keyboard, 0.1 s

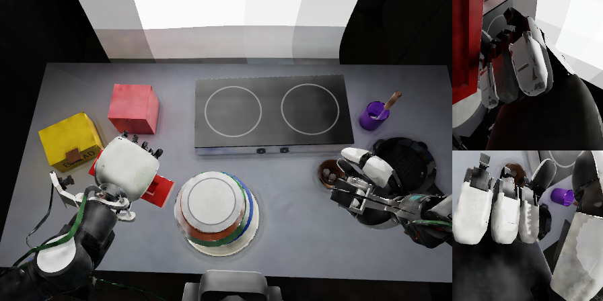R 212 643 224, -8 16 98, -2 -99 16, 23, tips 44 96 66, 46 47 72, 26 75 5, 39 74 -10, 51 73 -28. L -212 641 192, -4 99 16, 42 -13 90, 53, tips 17 -111 79, 18 -32 81, 18 -73 13, 35 -73 3, 51 -72 -7. Camera 870, -3 93 36, 100 4 0

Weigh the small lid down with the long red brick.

R> z6 L> d13 r6 w2 e3 x43
